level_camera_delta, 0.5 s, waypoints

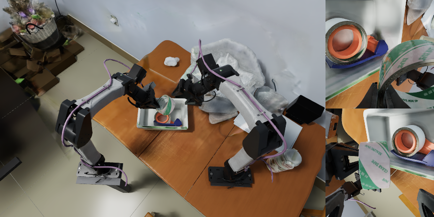R 77 707 441, -67 75 3, 74 66 -14, 79. L -32 784 442, 66 75 -10, 75 -66 -2, 7. Camera 959, 0 88 48, 100 0 0

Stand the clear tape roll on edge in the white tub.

R497482497506498505501 L507486503505503494493
